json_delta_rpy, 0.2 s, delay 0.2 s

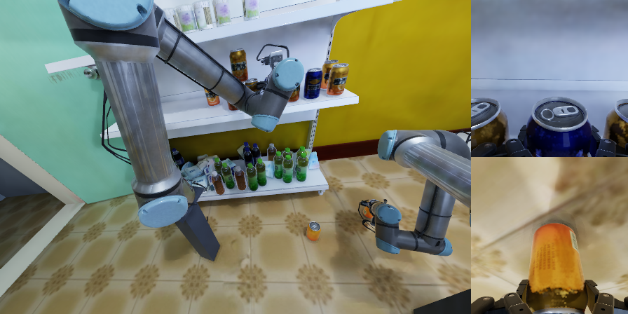R 471 -387 88, 67 -20 -71, 28 96 -1, 67. L 468 177 794, 89 30 -33, 32 -95 0, 67. Camera -261 41 997, 70 37 -61, 34 -92 -17

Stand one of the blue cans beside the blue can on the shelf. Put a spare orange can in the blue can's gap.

{"right": {"position": {"x": -0.2, "y": -0.1, "z": 26.5}, "grip": 0.30}, "left": {"position": {"x": -24.7, "y": -8.5, "z": 17.5}, "grip": 0.30}}
